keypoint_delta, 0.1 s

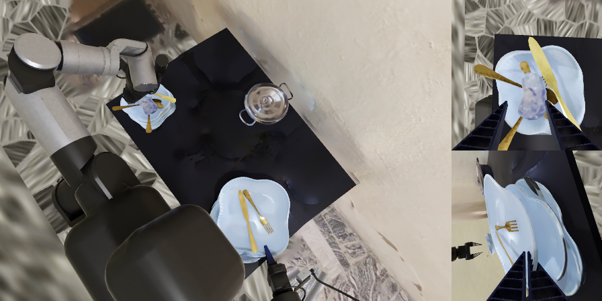R 139 1010 -87, -15 51 85, 10 86 -50, 5. L -317 954 449, -33 93 16, 71 14 68, 57. Camera 1098, 0 97 25, 100 0 0

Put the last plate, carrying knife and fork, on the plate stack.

R493502494502504498500495503 L500500500496499497502501503
